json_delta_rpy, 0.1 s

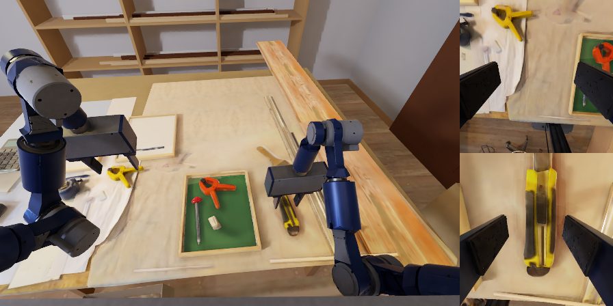R 496 -175 42, 9 2 -100, 12 -99 -1, 60. L 498 291 220, 27 5 -96, 15 -99 -1, 85. Base. Head 0 46. Camera 117 -3 640, 71 0 -70, 0 -100 -1

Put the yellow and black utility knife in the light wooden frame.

{"right": {"position": {"x": 0.6, "y": -0.6, "z": -1.4}, "rotation": {"roll": 0.0, "pitch": -0.2, "yaw": 0.0}, "grip": 0.68}, "left": {"grip": 1.00}}
